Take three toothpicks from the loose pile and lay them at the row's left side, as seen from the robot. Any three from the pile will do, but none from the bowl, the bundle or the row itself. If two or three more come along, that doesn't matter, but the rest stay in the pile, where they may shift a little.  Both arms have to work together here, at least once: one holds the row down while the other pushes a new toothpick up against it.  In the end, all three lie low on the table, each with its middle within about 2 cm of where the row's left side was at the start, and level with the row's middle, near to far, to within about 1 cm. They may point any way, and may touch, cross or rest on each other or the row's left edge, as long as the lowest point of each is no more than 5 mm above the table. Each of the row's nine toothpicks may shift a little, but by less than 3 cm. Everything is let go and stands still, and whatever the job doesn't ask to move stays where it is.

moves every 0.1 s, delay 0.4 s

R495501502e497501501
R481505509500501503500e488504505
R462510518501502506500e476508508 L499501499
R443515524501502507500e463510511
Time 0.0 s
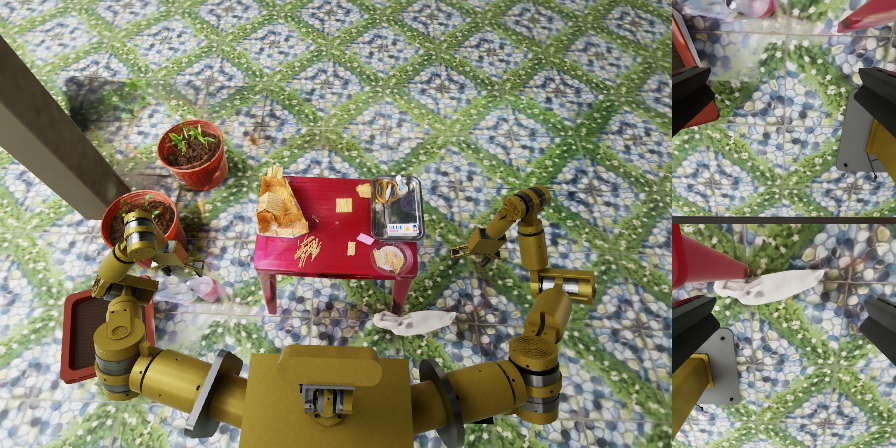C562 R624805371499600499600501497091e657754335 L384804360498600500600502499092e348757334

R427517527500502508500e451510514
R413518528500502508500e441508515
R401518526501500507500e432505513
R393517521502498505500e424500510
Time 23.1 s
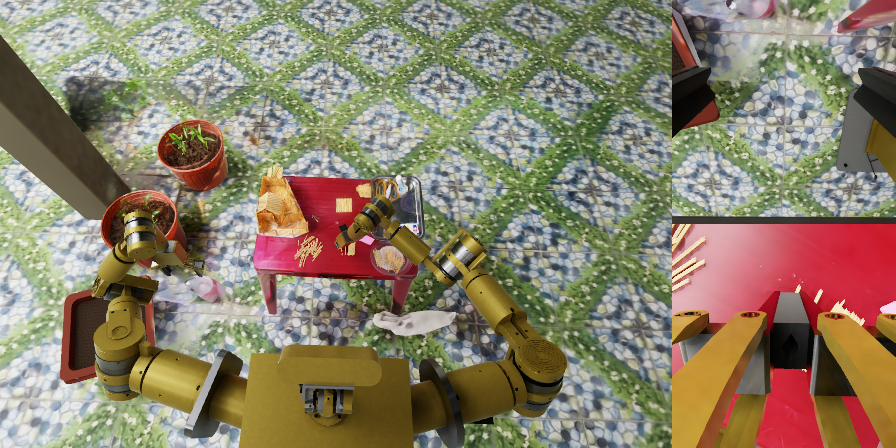C562 R516828400485595526589501545000e588746343 L384804360498600500600502499092e348757334

R500496501
R499492503
R494494500
R488496496
R485497493
R487497493
R487497493501500501500
R486498494
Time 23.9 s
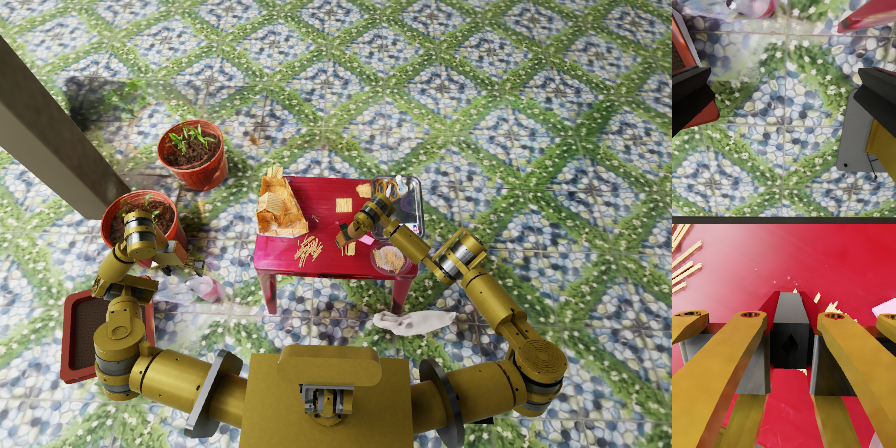C562 R515827400487596526590500544000e587745343 L384804360498600500600502499092e348757334

R486499493
R487498493
R487497493
R486497493
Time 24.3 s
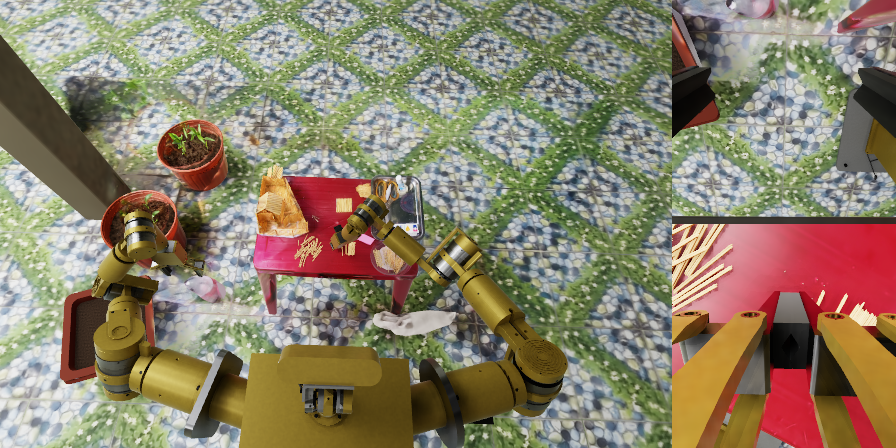C562 R510826398486595527590501544000e583744342 L384804360498600500600502499092e348757334

R486498493
R487498494501499501500
R488498494
R490498495
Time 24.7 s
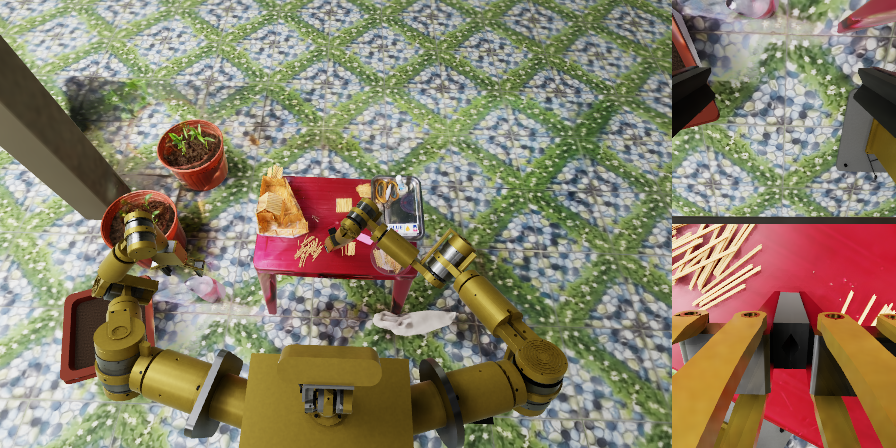C562 R505826395486595527590501544000e579743340 L384804360498600500600502499092e348757334

R490498495
R491498495
R492498495
R492499496
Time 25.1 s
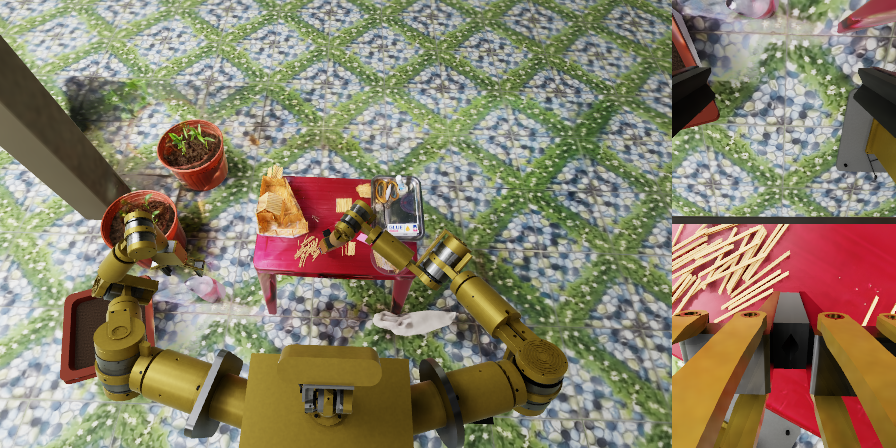C562 R501825393485595527589501545000e576742338 L384804360498600500600502499092e348757334

R494499498
R495500498
R495501498
R495501497
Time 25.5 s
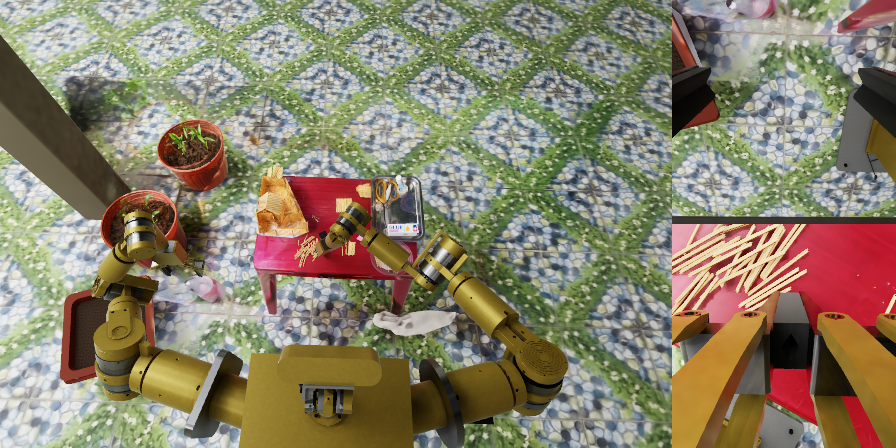C562 R497825392485595528589501545000e573741337 L384804360498600500600502499092e348757334

R496501498
R496501498
R496500498
R496500499
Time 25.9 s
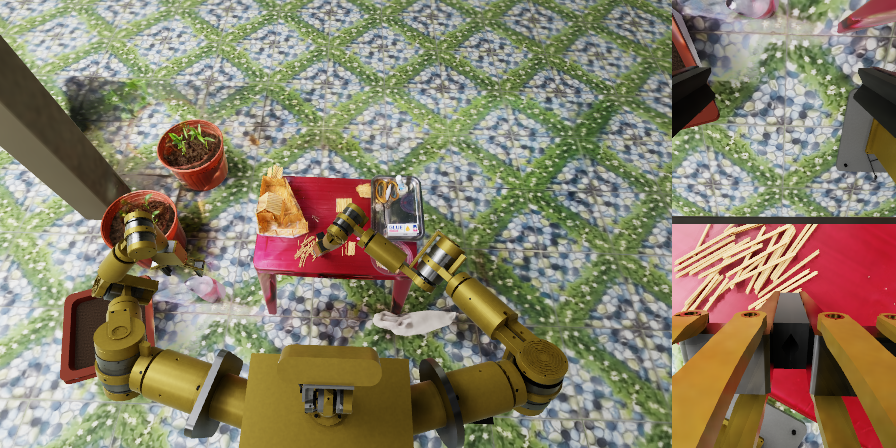C562 R496825391485595527589501545000e571740336 L384804360498600500600502499092e348757334

R497500499
R497500498
R497500499
R497500499
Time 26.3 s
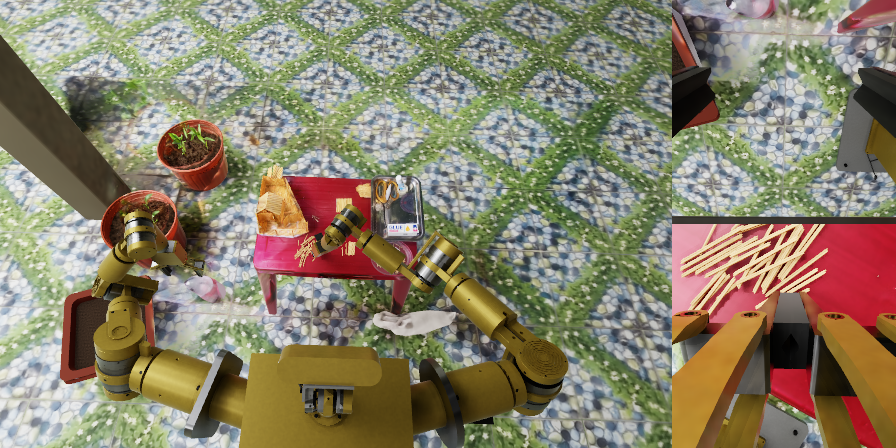C562 R494826391485595528590501544000e570739335 L384804360498600500600502499092e348757334

R497500499
R497501499
R497500499
R497500498
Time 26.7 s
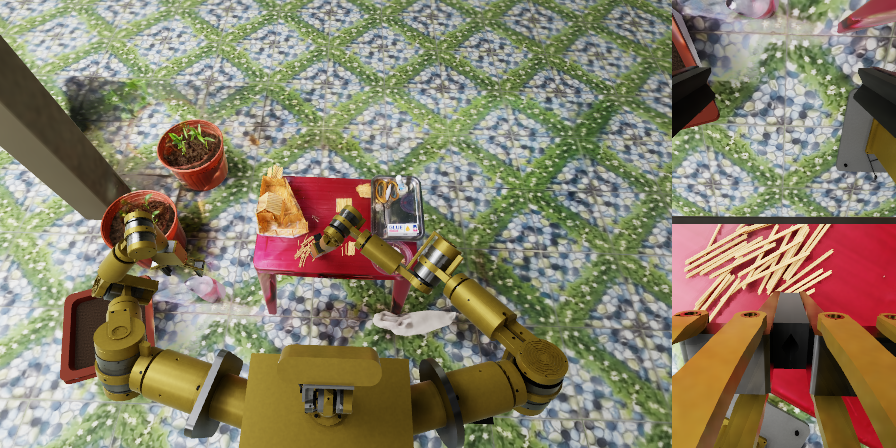C562 R493826390485595527590501544000e569739335 L384804360498600500600502499092e348757334

R497500499
R497500499
R498500499
R498500499
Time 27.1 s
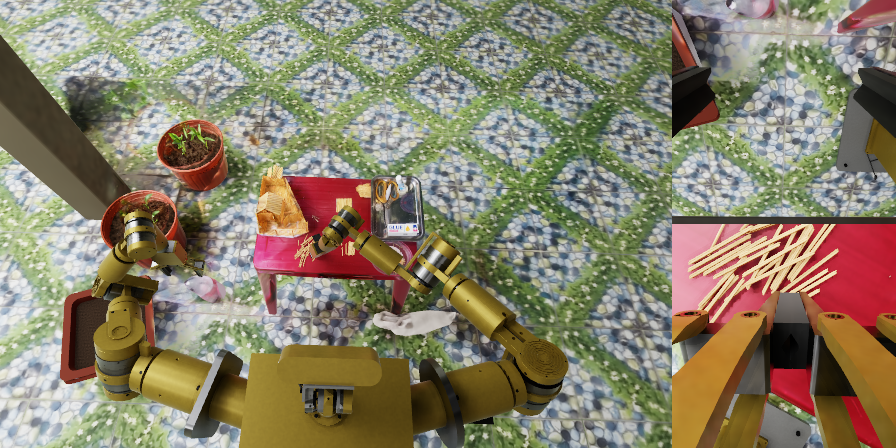C562 R492827390485595528590501544000e568738334 L384804360498600500600502499092e348757334

hold
hold
hold
hold
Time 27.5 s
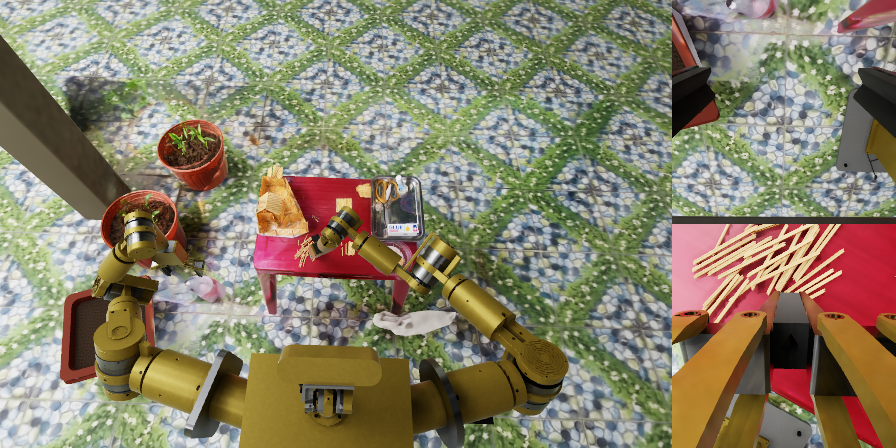C562 R492827390485595527590501544000e567738334 L384804360498600500600502499092e348757334

R498501500
R498503501
R498503500
R499502500
R500502500
hold
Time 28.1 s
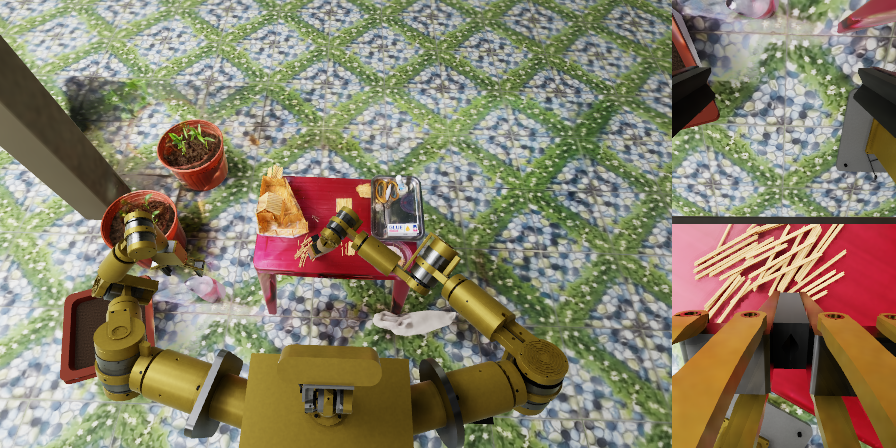C562 R491827390485595528590501544000e566738333 L384804360498600500600502499092e348757334

R500502500
hold
R499502500
R499502500
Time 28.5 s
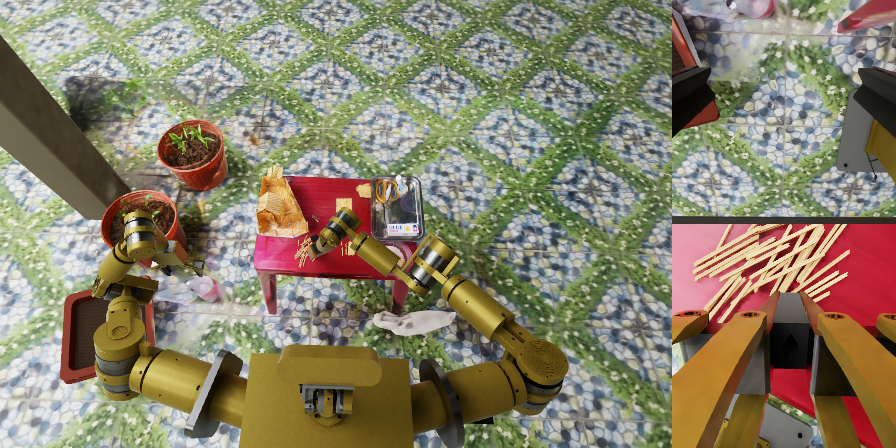C562 R491828390485595528590501544000e566737333 L384804360498600500600502499092e348757334

R501501500
R503500500500501499500
R505501500
R503500499
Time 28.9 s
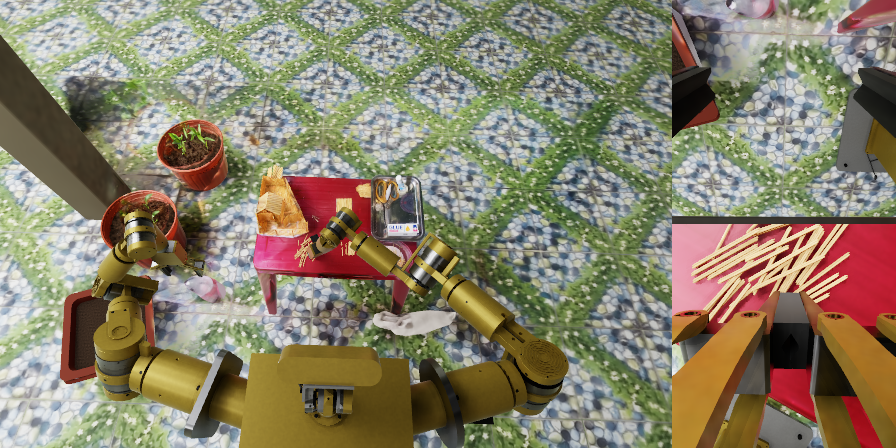C562 R491828390485595528590501544000e565737333 L384804360498600500600502499092e348757334

R504502501
R504503502499500499500
R506502502e500498501
R506500502
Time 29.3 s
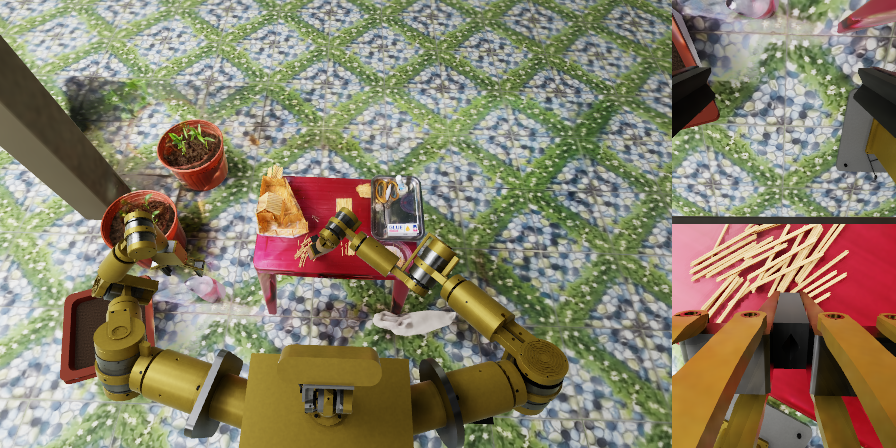C562 R491828390486595528590500544000e565737333 L384804360498600500600502499092e348757334

R509501505
R510501505
R511501506
R511501507
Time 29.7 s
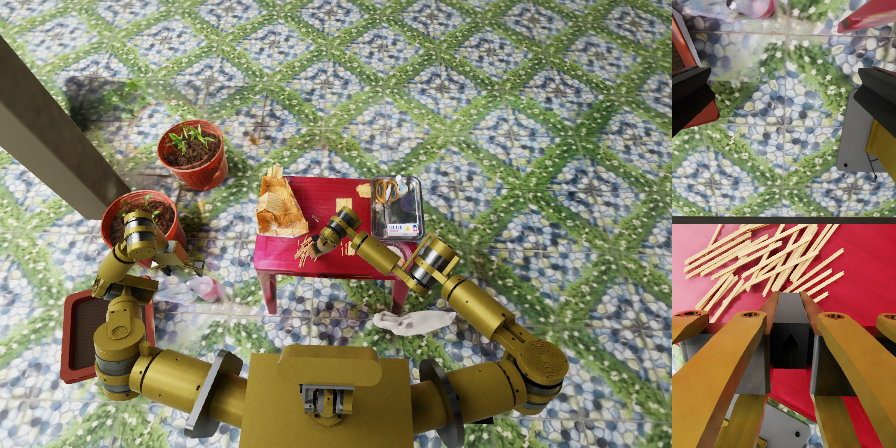C562 R493828391486595527590500544000e567738334 L384804360498600500600502499092e348757334

R511501508
R511501508
R511501507
R511502507
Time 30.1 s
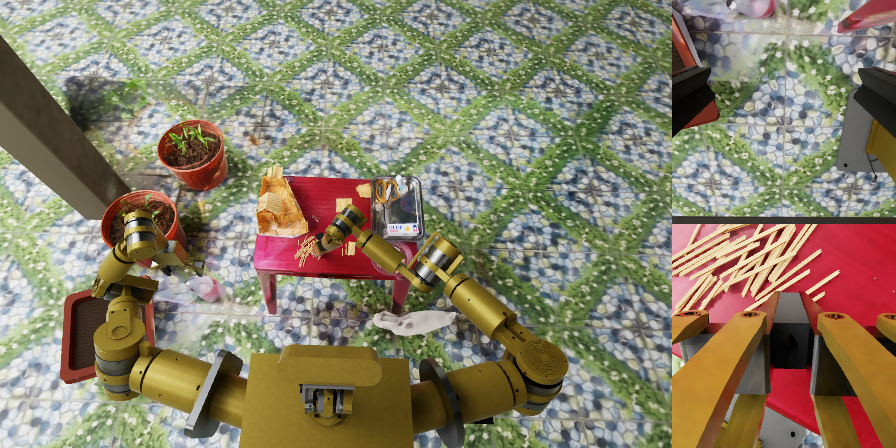C562 R497828393486595527590500544000e570739336 L384804360498600500600502499092e348757334

R511502507
R511501507
R507501505
R507501505
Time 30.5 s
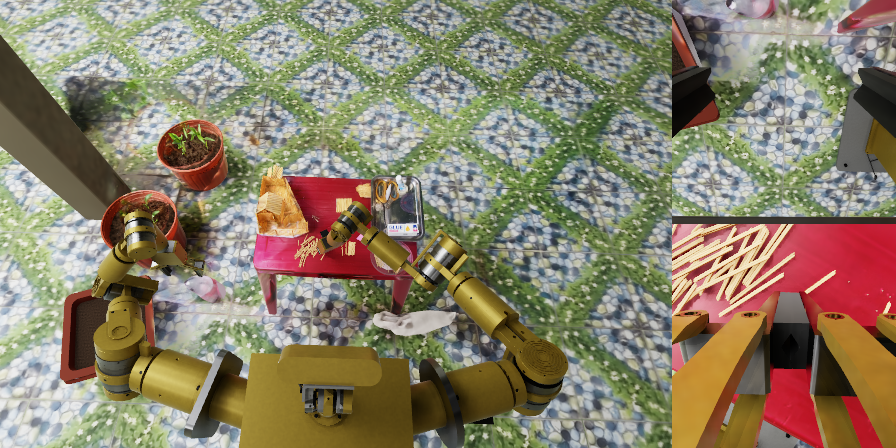C562 R501828396486595527590501544000e574741338 L384804360498600500600502499092e348757334

R508501505
R508501505
R507501503
R507501503
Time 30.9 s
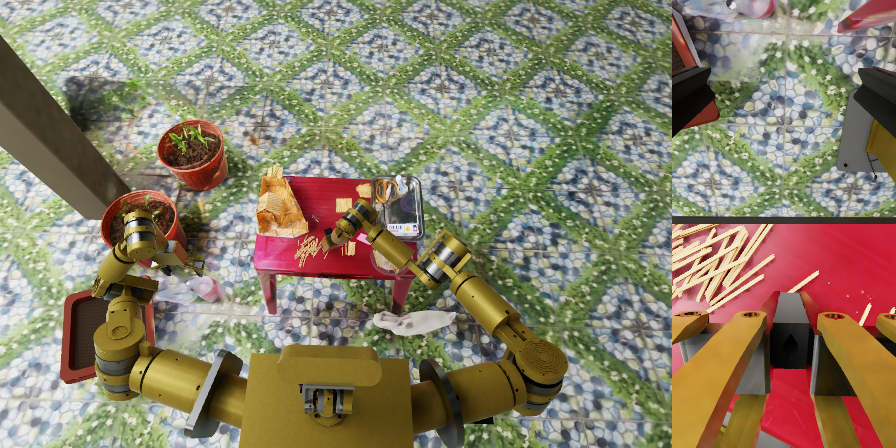C562 R503828397486595527590501544000e576742339 L384804360498600500600502499092e348757334

R507501504
R505501503
R505501501
R506501501
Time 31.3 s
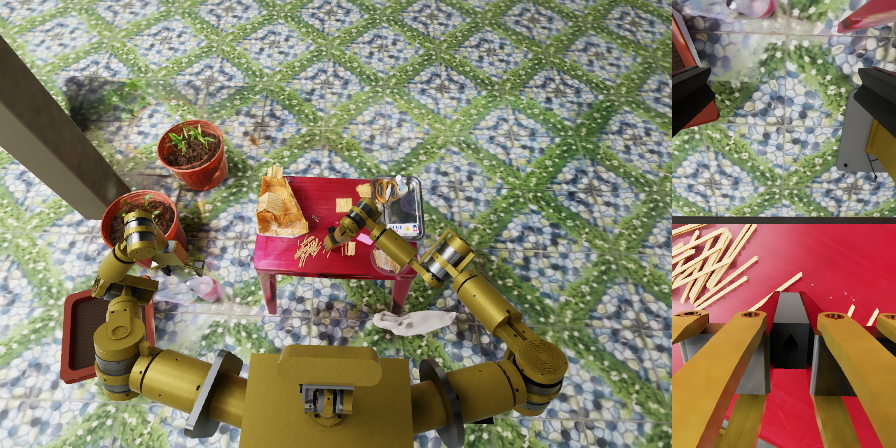C562 R506828399486595527590501544000e579742340 L384804360498600500600502499092e348757334

R506501502
R505501502
R505501502
R505501501
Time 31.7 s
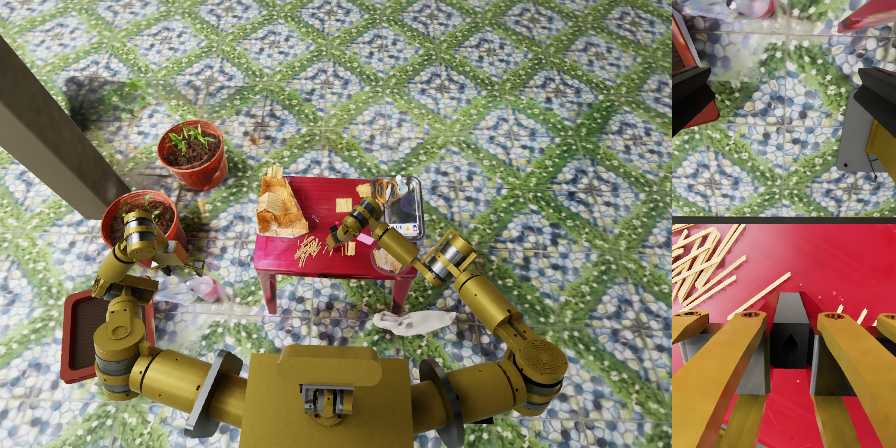C562 R508828400486595527590501544000e580743341 L384804360498600500600502499092e348757334

R504501501
R504501501
R504501501
R504501501
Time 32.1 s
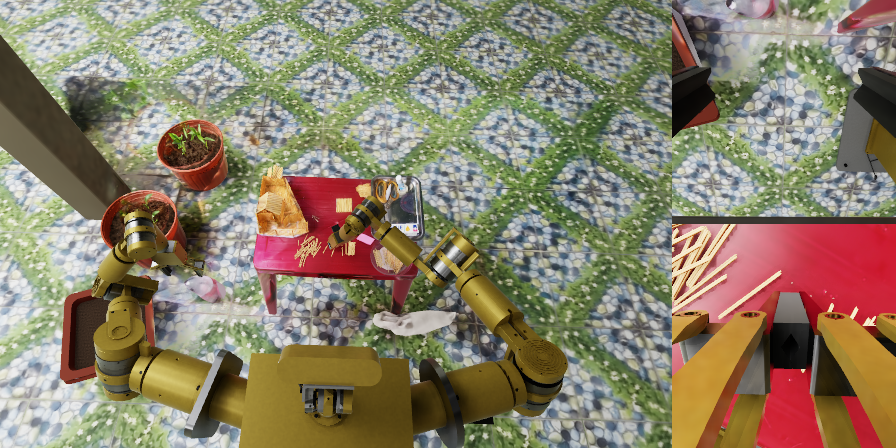C562 R510828400486595527590501544000e582744341 L384804360498600500600502499092e348757334

R504501500
R504501500
R504501501
R503501501
